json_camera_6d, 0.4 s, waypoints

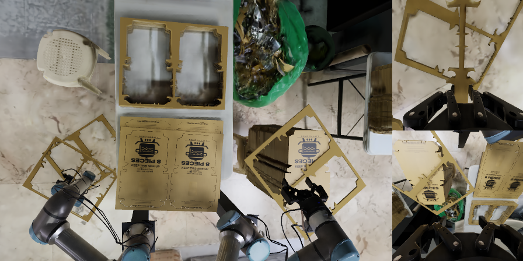R 364 181 988, -15 -54 83, -99 2 -16, 88. L -889 383 1870, -25 10 96, 83 54 16, 40. Camera 2089, 16 5 -99
{"right": {"position": [0.364, 0.181, 0.988], "rotation": [-0.076, 0.840, 0.537, -0.986, 0.016, -0.164], "gripper": 0.088}, "left": {"position": [-0.889, 0.383, 1.870], "rotation": [0.502, -0.837, 0.219, 0.829, 0.538, 0.156], "gripper": 0.040}}

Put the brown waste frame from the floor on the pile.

{"right": {"position": [0.364, 0.181, 0.988], "rotation": [-0.076, 0.840, 0.537, -0.986, 0.016, -0.164], "gripper": 0.088}, "left": {"position": [-0.936, 0.264, 1.727], "rotation": [0.753, -0.609, 0.247, 0.599, 0.791, 0.124], "gripper": 0.000}}
